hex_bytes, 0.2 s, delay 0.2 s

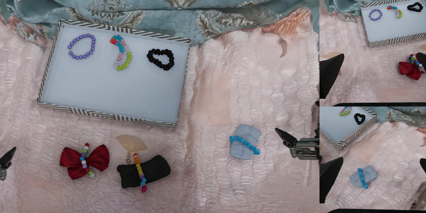R 260 846 331, -45 59 66, 83 2 55, 98. L -314 848 285, 29 59 75, 93 1 -37, 98. Camera 1062, 0 92 38, 100 0 0

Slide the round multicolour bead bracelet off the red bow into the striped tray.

80F6DA8FF8F081176000079083086075C7EB89C000
